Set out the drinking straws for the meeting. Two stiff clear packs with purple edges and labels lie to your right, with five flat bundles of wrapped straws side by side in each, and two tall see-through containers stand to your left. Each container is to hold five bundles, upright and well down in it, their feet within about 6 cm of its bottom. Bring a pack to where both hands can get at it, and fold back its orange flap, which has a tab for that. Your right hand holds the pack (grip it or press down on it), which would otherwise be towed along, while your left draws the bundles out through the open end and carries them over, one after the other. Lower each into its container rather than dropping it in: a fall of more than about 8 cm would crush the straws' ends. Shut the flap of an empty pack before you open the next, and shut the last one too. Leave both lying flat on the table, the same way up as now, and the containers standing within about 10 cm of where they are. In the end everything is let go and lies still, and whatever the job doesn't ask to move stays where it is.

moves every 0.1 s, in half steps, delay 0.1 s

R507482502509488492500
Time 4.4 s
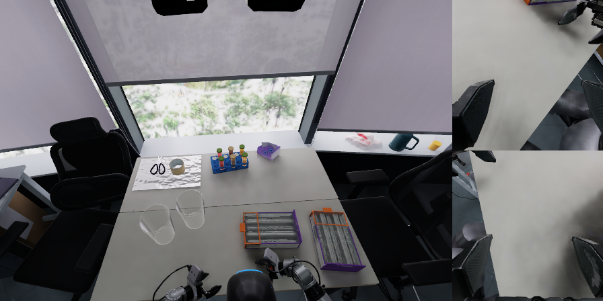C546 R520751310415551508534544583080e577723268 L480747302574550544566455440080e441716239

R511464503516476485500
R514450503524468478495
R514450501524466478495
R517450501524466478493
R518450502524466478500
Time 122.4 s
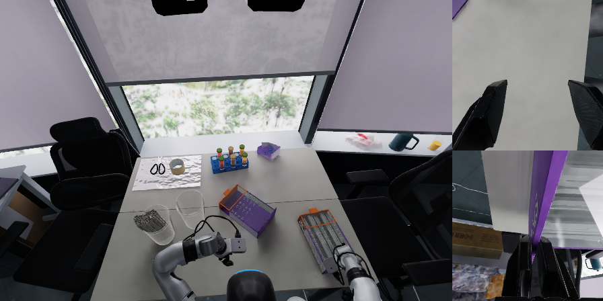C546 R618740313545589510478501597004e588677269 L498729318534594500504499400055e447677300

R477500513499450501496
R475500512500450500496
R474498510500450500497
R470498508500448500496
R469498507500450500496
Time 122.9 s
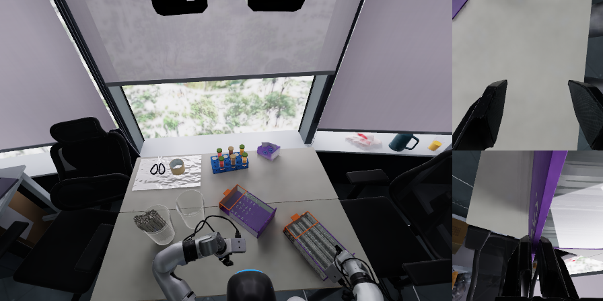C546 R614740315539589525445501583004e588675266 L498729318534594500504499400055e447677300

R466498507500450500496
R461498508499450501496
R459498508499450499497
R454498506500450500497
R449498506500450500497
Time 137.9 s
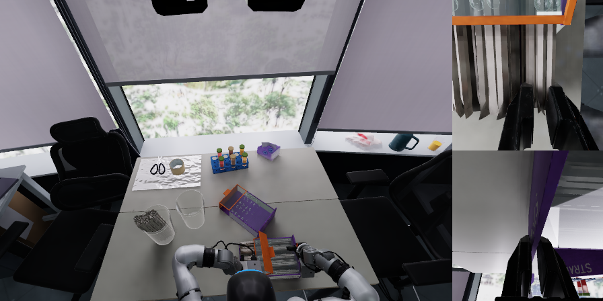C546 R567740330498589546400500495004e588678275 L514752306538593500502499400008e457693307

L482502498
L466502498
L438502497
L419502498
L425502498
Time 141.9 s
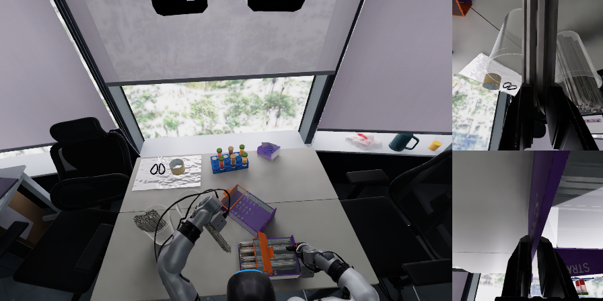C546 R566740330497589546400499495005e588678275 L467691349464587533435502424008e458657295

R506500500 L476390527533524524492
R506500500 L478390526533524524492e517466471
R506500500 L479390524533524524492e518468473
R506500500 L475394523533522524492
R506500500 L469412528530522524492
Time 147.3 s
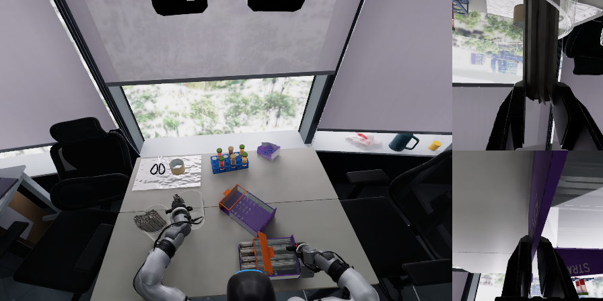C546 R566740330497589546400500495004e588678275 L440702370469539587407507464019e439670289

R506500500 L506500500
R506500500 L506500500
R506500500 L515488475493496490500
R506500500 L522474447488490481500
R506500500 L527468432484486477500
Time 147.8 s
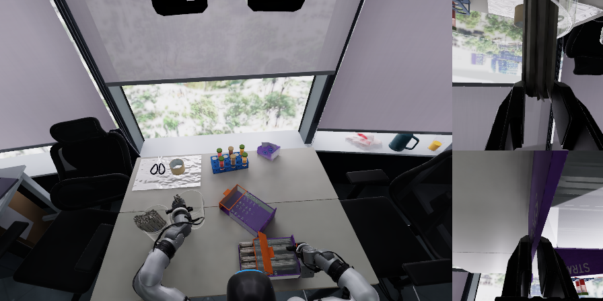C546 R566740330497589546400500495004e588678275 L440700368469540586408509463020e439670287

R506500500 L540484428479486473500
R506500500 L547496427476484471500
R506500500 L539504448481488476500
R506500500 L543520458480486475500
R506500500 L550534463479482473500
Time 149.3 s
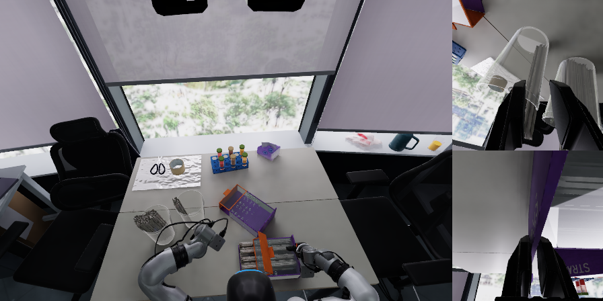C546 R566740330497589546400500495004e588678275 L468712341479585549441529425020e442667290

R506500500 L547536465480480475500
R506500500 L541532471484486479500
R506500500 L541530471484484477505
R506500500 L547534465481482474505
R506500500 L538530471483486478500
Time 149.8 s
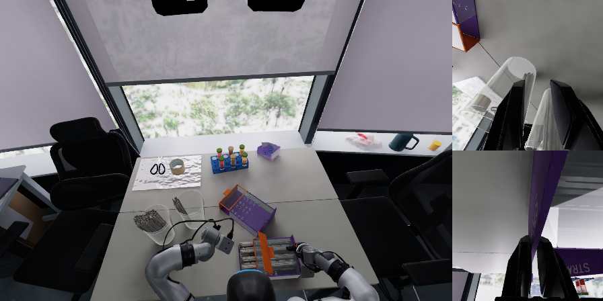C546 R566740330497589546400500495004e588678275 L477719335488592536455528415022e446669295

R506500500 L543528469484484477500
R506500500 L548532467481480474500
R506500500 L540526472484484479500
R506500500 L541524471484484477500
R506500500 L547530468481482474500
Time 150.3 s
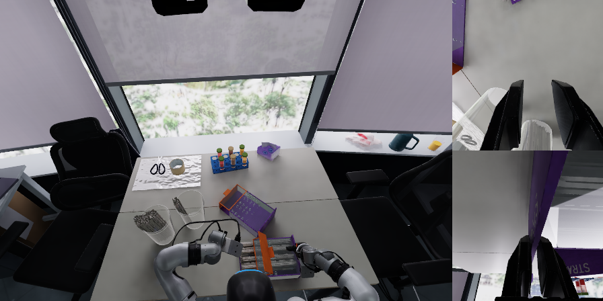C546 R566740330497589546400500495004e588678275 L486726328501597523470522407024e449675301

R506500500 L540526472484486479500
R506500500 L541522474485484478500
R506500500 L548528473484482474500
R506500500 L541524474485486478500
R506500500 L538516479490486480500
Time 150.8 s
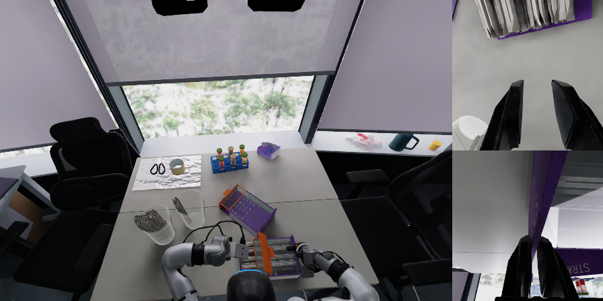C546 R566740330497589546400500495004e588678275 L496734321516598510484513402024e452685304

R506500500 L536516480488486481500
R506500500 L538524473484486479500e513544505
R506500500 L523510487494490487500e504518502
R506500500 L519510485492492488500
R506500500 L522512483491494490500
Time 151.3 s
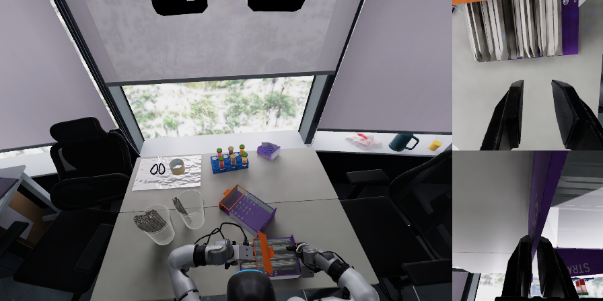C546 R566740330497589546400500495004e588678275 L503738317527596505495507400024e454693305

R506500500 L522512483491494490500
R506500500 L518508487495496491500
R506500500 L515508489495496491500
R506500500 L515506489495496491500e499502499
R506500500 L515506489493496493500e497496500
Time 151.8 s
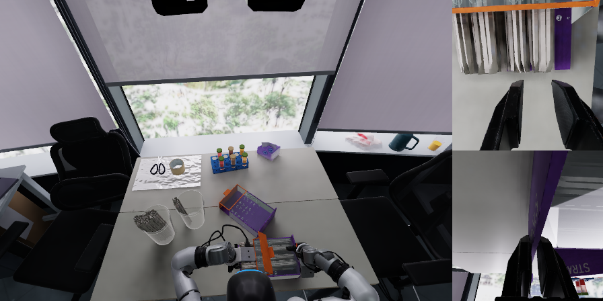C546 R566740330497589546400500495004e588678275 L507741315534594502501502400024e455699305

R506500500 L515508484493498493500
R506500500 L511508485493500495500
R506500500 L508504488
R506500500 L503498494
R506500500 L503498494e497490500
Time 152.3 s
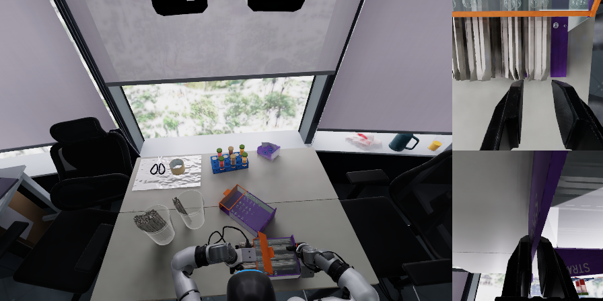C546 R566740330497589546400500495004e588678275 L508742314536593501503499400024e455699305

R506500500 L503498494
R506500500 L502500493
R506500500 L503500494
R506500500 L500500497
R506500500
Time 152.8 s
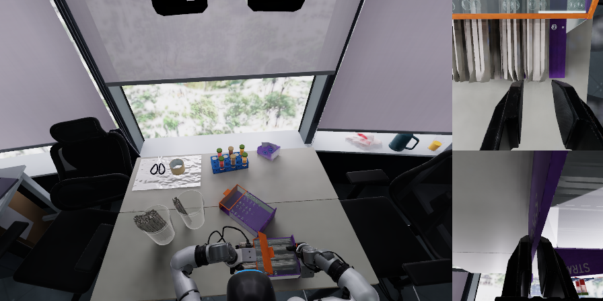C546 R566740330497589546400500495004e588678275 L509742313537593500503498400024e455698305

R504500499
R506500500
R506500500
R506500500
R506500500
R506500500 L507520499
R506500500 L511540498500498500500
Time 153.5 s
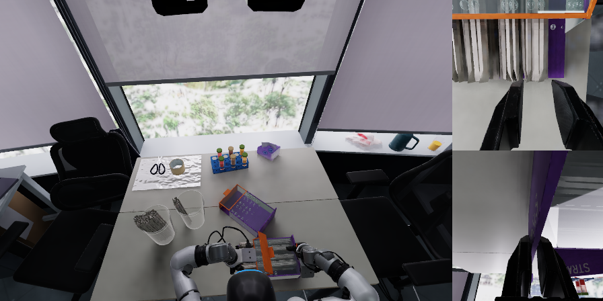C546 R566740330497589546400500495004e588678275 L509742313537593499503498400024e455699305

R506500500 L521560500
R506500500 L524568505
R506500500 L517546506503498500476e511514501
R506500500 L505524506503498500476e503500500
R506500500 L499508499500500500487
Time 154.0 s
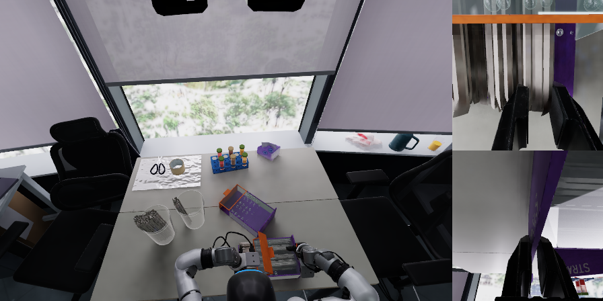C546 R566740330497589546400500495004e588678275 L513752313538593500503498400011e458704305

R506500500 L499508499499498501492
R506500500 L499506499500498503492
R506500500 L499506501500498503492
R506500500 L483506499
R506500500 L469506499
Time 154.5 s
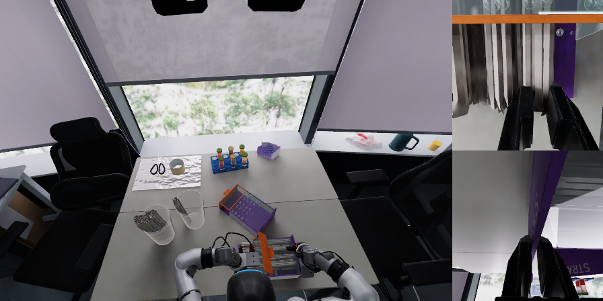C546 R566740329497589546400500495004e588678275 L513752313538593500503499400008e456703304

R506500500 L441506497
R506500500 L418506496
R506500500 L422508498
R507500499 L418510499501500507492
R508500500 L411510497500498506492
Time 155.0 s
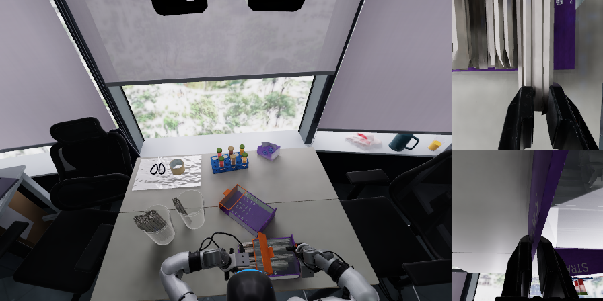C546 R566740329496589546400499494004e588678275 L503751312541591500502499400008e446698299

R510500499 L415510496498498507492
R511500501 L414512497500498508493
R511500501 L411512497500498508493
R511500501 L415512496500496508493
R511500501 L414512497500496508493
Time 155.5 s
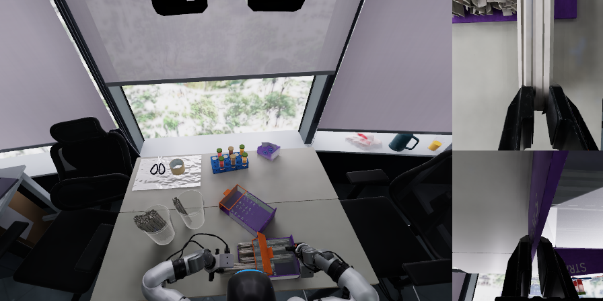C546 R565740329496589546400499493005e588678275 L488751312541591500501500400008e436692289

R511500501 L410512496498496507493
R511500501 L415510496497496506493
R511500501 L415506496498496507493
R511500501 L414502497498498507493
R510500499 L422500498500498506493
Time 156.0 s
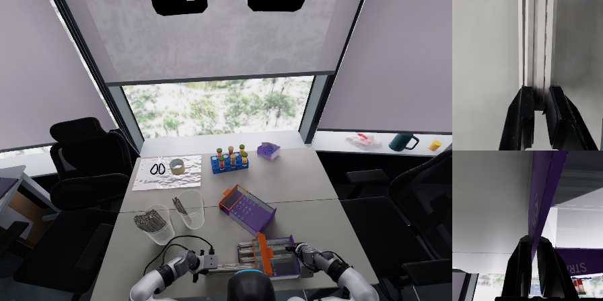C546 R565740329496589546400499493004e588678275 L471752311538592501503499400007e431686279

R510500499 L438464494498502515493
R510500499 L444430492497500530493
R513500499 L451398493497500544493
R513500499 L462392491495500545493
R513500499 L476396509498506545493
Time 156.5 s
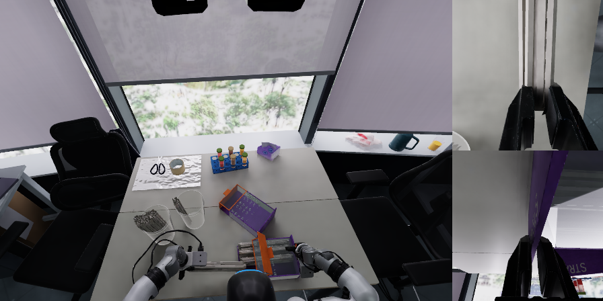C546 R565740329496589546400499493004e588678275 L458738311521598501502500400007e430679273

R513500499 L483404526502510544493
R511500501 L500422551505520538493
R508500500 L507436567508526533493
R508500500 L508450571503528530493
R506500500 L507462567497528530493
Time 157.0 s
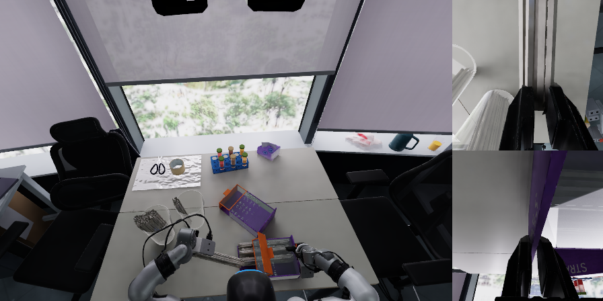C546 R566740329496589546400499494004e588678275 L460718321494600507482506402007e435674283

R506500500 L507464567497528530493
R506500500 L509460570500528527493
R506500500 L511452571503530527493
R506500500 L512446573507530526493
R506500500 L508436568510530526493
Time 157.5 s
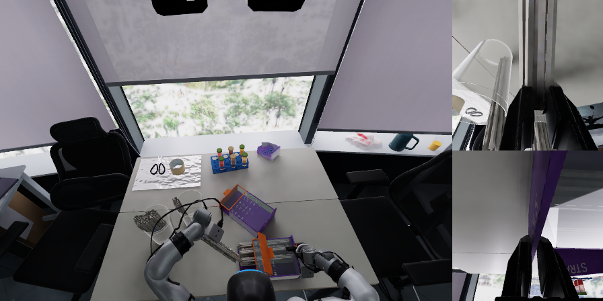C546 R566740329496589546400499494004e588678275 L465707337475596515455502410007e448663293

R506500500 L503428562514528525493
R506500500 L496416552520526525493
R504500502 L492408545526524525493
R504500502 L485400538530522527493
R504500502 L481398533530522527493
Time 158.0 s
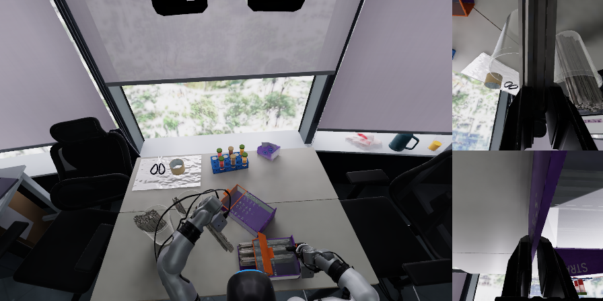C546 R566740329496589546400499494004e588678275 L467690348464587534435503424007e458656295

R504500502 L482396530531522526493
R504500502 L483394529531522526493e524470478
R504500502 L484394530533522524493e527470479
R504500502 L479398530531520526493
R504500502 L470416535530520527493
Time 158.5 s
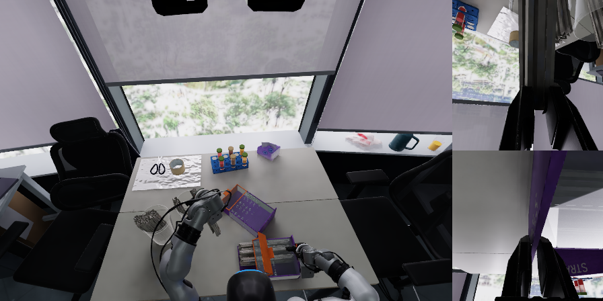C546 R566740329496589546400499494004e588678275 L466667355460568561420506441007e462651291

R504500502 L461422538531518526493
R504500502 L453444543531518526493
R504500502 L448462541529516523493
R504500502 L454476536523512520493
R504500502 L460488531518508516493
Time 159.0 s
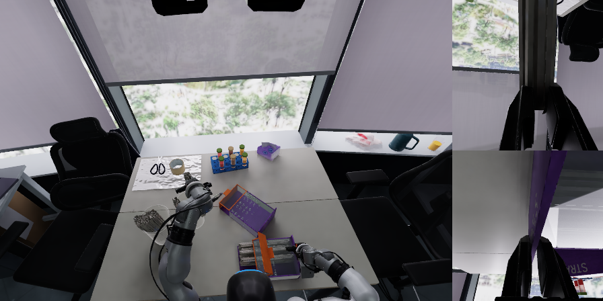C546 R566740329496589546400499494004e588678275 L460655363464547580410504457007e461650289

R504500502 L465492527515504513493
R504500502 L471498524511504512493
R504500502 L469500520509500510493
R504500502 L475500517507500507493
R504500502 L477500516507500507493
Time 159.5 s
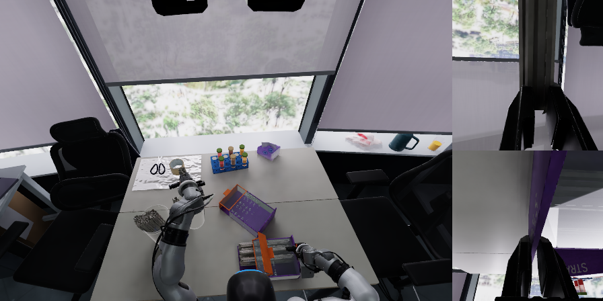C546 R566740329496589546400499494004e588678275 L455654368466537586407501463007e458651289

R504500502 L474498516508500506493
R504500502 L474498516508500506493
R504500502 L478500512505498506493
R504500502 L485498508504498504493
R504500502 L486498505503496503493
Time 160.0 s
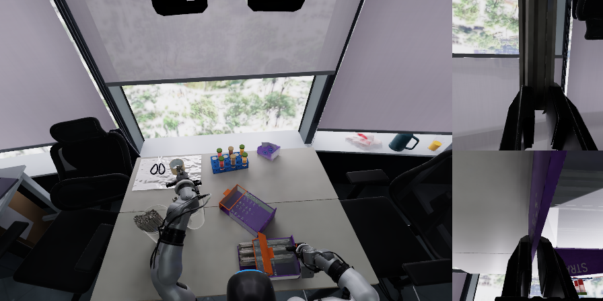C546 R566740329496589546400499494004e588678275 L453654370468533589406500466007e456652289

R504500502 L487498504
R504500502 L490498504
R504500502 L490498504
R504500502 L489498502
R504500502 L493498501
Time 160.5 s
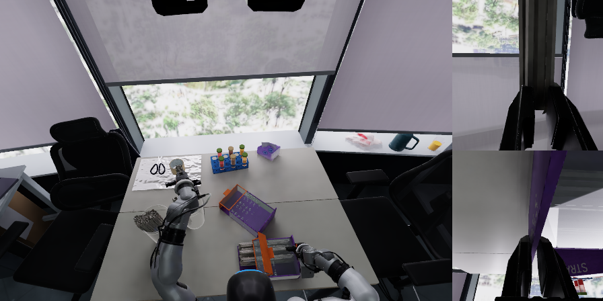C546 R566740329496589546400499494004e588678275 L452654371467533589406499465007e456652289

R504500502 L496498501
R504500502
R504500502
R504500502
R504500502
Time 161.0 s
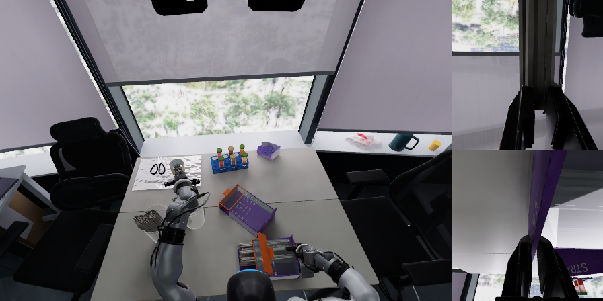C546 R566740329496589546400499494004e588678275 L451654371466532588407499464007e456652289

R504500502
R504500502 L499532501
R504500502 L496562504497500497493
R504500502 L498574504
R504500502 L503572506499502499493
R504500502 L501572504499502499493
R504500502 L501560504
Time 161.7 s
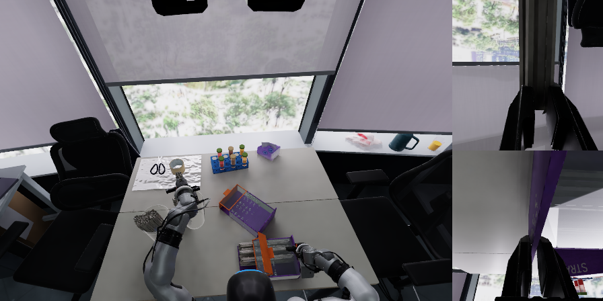C546 R566740329496589546400499494004e588678275 L449668372466535587407500464007e450656289

R504500502 L501560504500502497493
R504500502 L500564506500502497493
R504500502 L501548504
R504500502 L501546504502500496493
R504500502 L501552504
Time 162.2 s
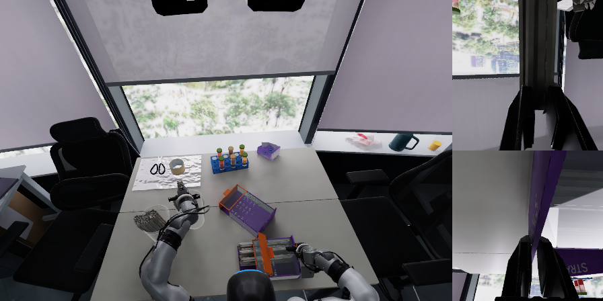C546 R566740329496589546400499494004e588678275 L448682372466538586407499464007e446661290

R504500502 L494562503502502493493
R504500502 L493554501505502493493
R504500502 L493544498506502492493
R504500502 L490538495506502492493e479530498
R504500502 L493528495506502492493e479526495
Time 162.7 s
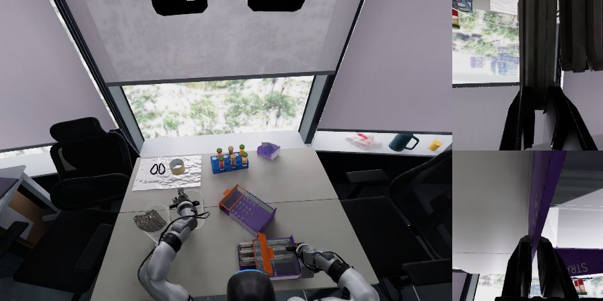C546 R566740329496589546400499494004e588678275 L445697372467540586407502464007e444666291

R504500502 L496518498507502493493
R504500502 L503502503509504495493
R504500502 L504502502509504495493
R504500502 L504494502506502495514
R504500502 L507492502504502496514
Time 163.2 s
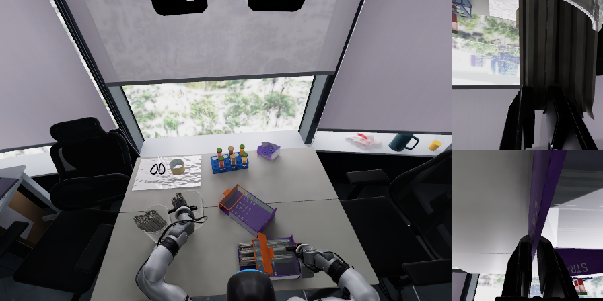C546 R566740329496589546400499494004e588678275 L443703371469540586407506464008e441670291

R504500502 L507490502503502497511
R504500502 L507490502
R504500502 L506490500
R504500502 L506490500
R504500502 L507490502
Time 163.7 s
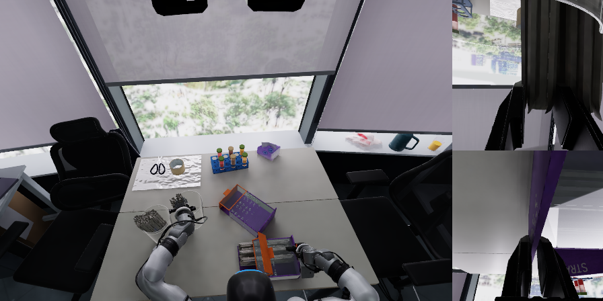C546 R566740329496589546400499494004e588678275 L443703371469540587407506464020e440670290

R504500502 L514480477496496490500
R504500502 L519470450490490483500
R504500502 L524470432484486477500
R504500502 L537490428479484473500
R504500502 L546500426475480469500
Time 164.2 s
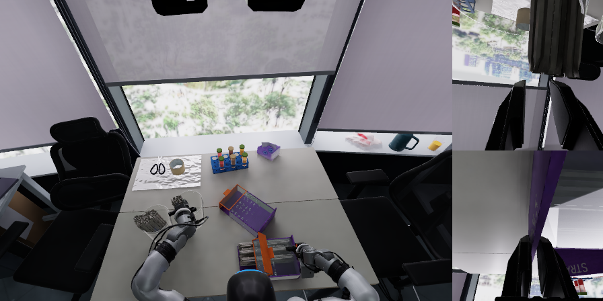C546 R566740329496589546400499494004e588678275 L445697364468545583410514458020e439667286

R504500502 L555522436472480466500
R504500502 L558538448473478465500
R504500502 L559552457473476465500
R504500502 L559554460472476463500
R504500502 L556554460472474463500
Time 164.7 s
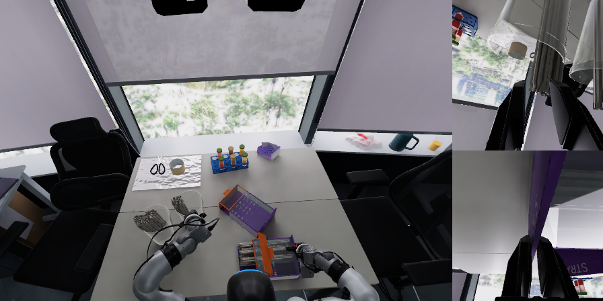C546 R566740329496589546400499494004e588678275 L457701352470567568423525441020e440665286

R504500502 L556554460472474463500
R504500502 L557554459473474465500
R504500502 L556552460473474465500
R504500502 L556552460473474465500
R504500502 L557550459473474465500
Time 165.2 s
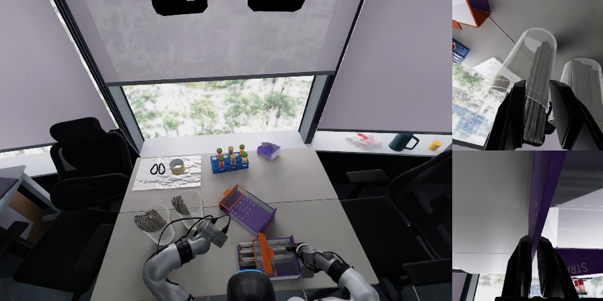C546 R566740329496589546400499494004e588678275 L470713344479585549442529424020e445666293

R504500502 L556550460473474465505
R504500502 L559548460473474465505
R504500502 L557548462475474466500
R504500502 L558544463476474465500
R504500502 L557544464476474465500
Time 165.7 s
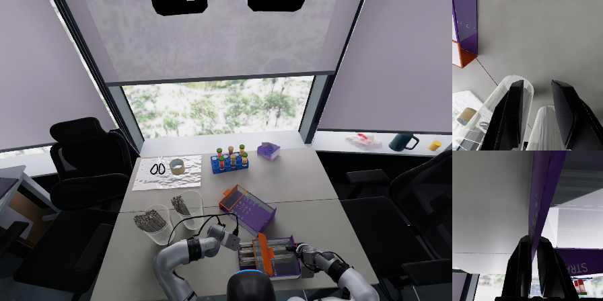C546 R566740329496589546400499494004e588678275 L484724335495596528463525410024e450671300

R504500502 L560542465476474465500
R504500502 L560542465476474465500
R504500502 L558540466476474465500
R504500502 L554536470479476468500
R504500502 L549528474481480474500
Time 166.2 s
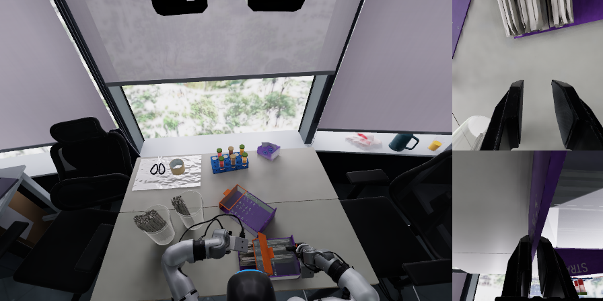C546 R566740329496589546400499494004e588678275 L496734327517598511486513402024e452682304

R504500502 L539522478485484478500
R504500502 L523512487491490487500e504536502
R504500502 L517510490492492488500
R504500502 L517510492495494488500
R504500502 L519512491493494490500
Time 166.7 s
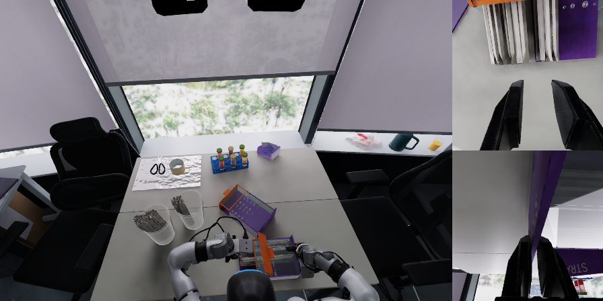C546 R566740329496589546400499494004e588678275 L503739323529596503497504400024e454692306

R504500502 L516508491495494491500
R504500502 L515508489495494491500
R504500502 L512510489493494493500
R504500502 L513510491493496493500e500506500
R504500502 L512508489495498494500e499502499
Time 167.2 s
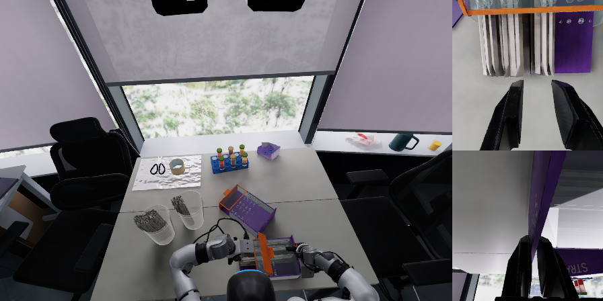C546 R566740329496589546400499494004e588678275 L507741322535594502503501400024e455696305

R504500502 L508508490496498496500
R504500502 L503504492
R504500502 L502504493
R504500502 L502502493
R504500502 L500502494
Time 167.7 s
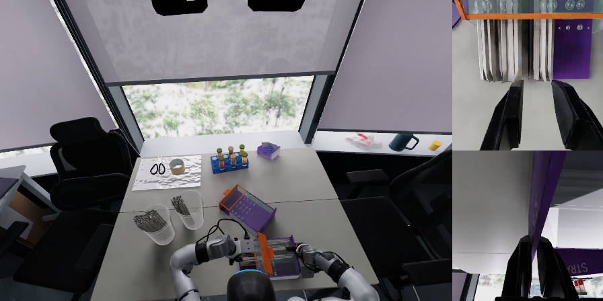C546 R566740329496589546400499494004e588678275 L508742321537593502504500400024e455697305

R504500502 L502502493
R504500502 L500500494
R504500502 L500500494
R504500502
R504500502
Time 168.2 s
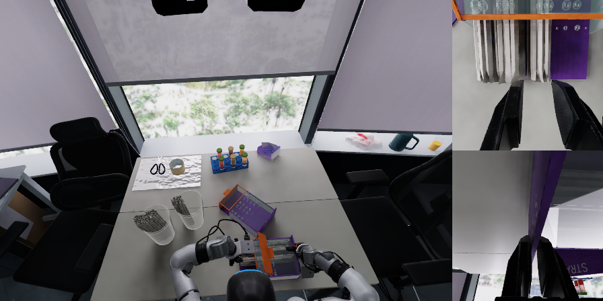C546 R566740329496589546400499494004e588678275 L508742320537593501504499400024e455697305

R504500502
R504500502
R504500502
R504500502 L506522497
R504500502 L512542495
R504500502 L521560497
R504500502 L524566505
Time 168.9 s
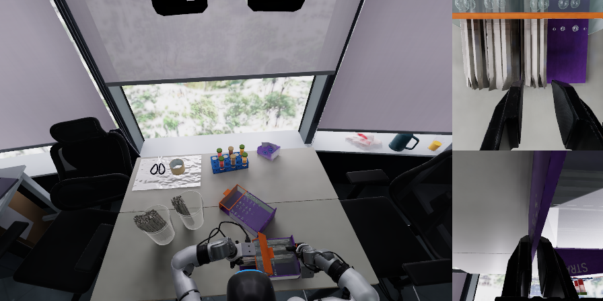C546 R566740329496589546400499494004e588678275 L510746319538593499504497400024e456700305

R504500502 L517544506503498500476
R504500502 L505522506501498501476
L499506501501500501487
L499506501500500503492
L499504501500500503492
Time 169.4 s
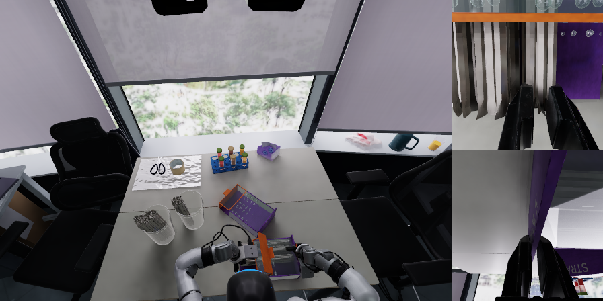C546 R566740329496589546400499494004e588678275 L512752320538592500505498400008e458704305

L497506500500500503492
L483504499
L467502500
L441502497
L421502496
